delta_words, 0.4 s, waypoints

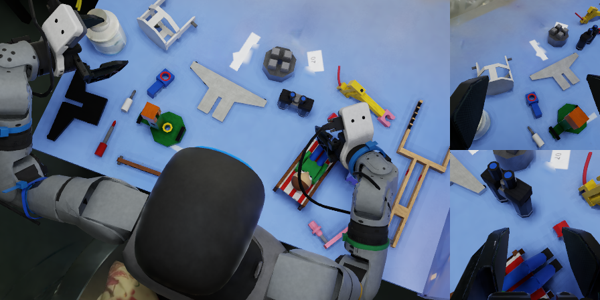R 198 929 253, -31 65 69, 94 12 31, 45. L -187 766 349, 76 48 44, 51 -2 -86, 82. Camera 1008, 0 98 22, 100 0 0

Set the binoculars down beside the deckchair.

R left 28 down 23 away 24 tipnear 2 ccw 6 tipright 7 open 1 L right 0 tipaway 0
